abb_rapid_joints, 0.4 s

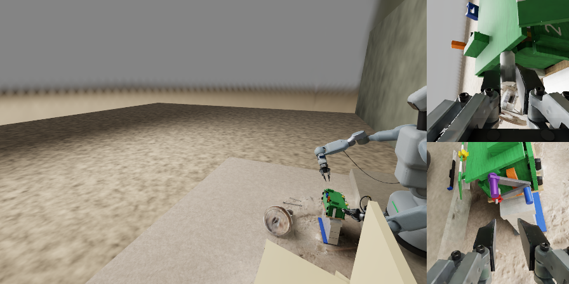R joints 4 55 -65 40 45 9 -85, 484 -187 349, -31 67 -67, 94 13 -31, 24. L joints 79 -35 10 -88 45 -13 -31, 372 194 303, 76 -61 -25, -35 -5 -94, 15. Camera 602 1836 1219, 44 -86 -28, -89 -45 0
T_ROB_R: MoveAbsJ [3.7,55.0,-64.9,39.7,45.0,9.2,-84.9], vmax, fine, tool0;
T_ROB_R: g_MoveTo 24.1;
T_ROB_L: MoveAbsJ [78.9,-34.8,9.5,-87.9,44.8,-13.4,-31.5], vmax, fine, tool0;
T_ROB_L: g_MoveTo 14.7;

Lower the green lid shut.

T_ROB_R: MoveAbsJ [5.6,55.3,-70.3,39.5,49.1,10.3,-83.9], vmax, fine, tool0;
T_ROB_R: g_MoveTo 23.9;
T_ROB_L: MoveAbsJ [77.0,-39.7,10.7,-80.7,51.6,-12.5,-39.5], vmax, fine, tool0;
T_ROB_L: g_MoveTo 0.0;
